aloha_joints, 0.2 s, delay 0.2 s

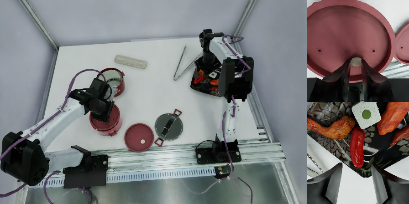R joints 1 124 103 -64 13 65, 429 -303 77, 10 -23 -97, -90 -43 1, 54. L joints -27 71 47 -52 0 -5, 187 207 95, 23 -12 -97, -39 -92 3, 20. Camera -151 -8 888, 46 -2 -89, -7 -100 -2
[-0.480, 1.240, 0.828, -0.910, 0.000, -0.087, 0.22, 0.022, 2.164, 1.800, -1.118, 0.228, 1.132, 0.60]

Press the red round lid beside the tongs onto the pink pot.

[-0.493, 1.256, 0.812, -0.904, -0.029, -0.106, 0.00, 0.022, 2.164, 1.800, -1.118, 0.228, 1.132, 0.61]
